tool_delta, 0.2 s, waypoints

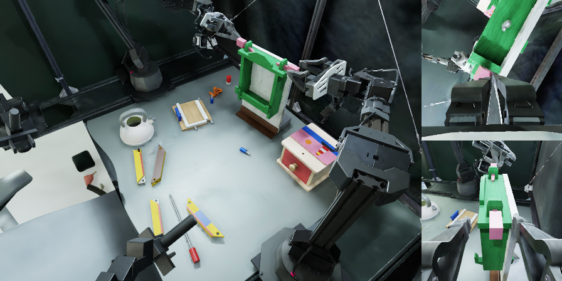R 239 468 671, -66 24 71, 73 -1 68, 48. L 86 483 859, 67 28 -68, 52 48 71, 0. Camera 794, -1 76 65, 100 1 0

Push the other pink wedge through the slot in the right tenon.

R493504486498498502501 L501497503501500500500
